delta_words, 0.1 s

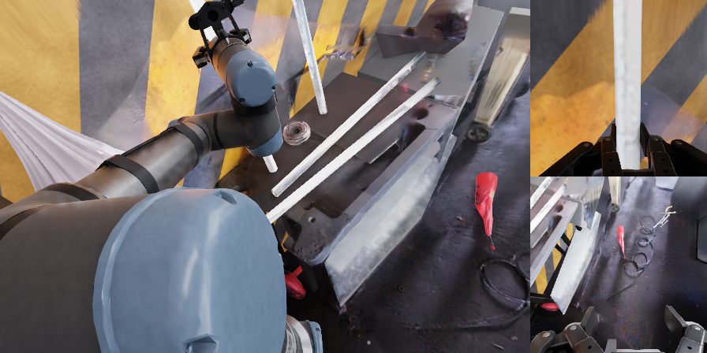R 430 340 102, 25 89 39, 87 -3 -49, 88. L -191 270 665, -37 14 92, 92 -5 38, 31. Camera 736, -19 76 62, 97 24 0

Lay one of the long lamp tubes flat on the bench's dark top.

L right 21 up 18 away 5 tipnear 2 cw 2 tipleft 3 close 31
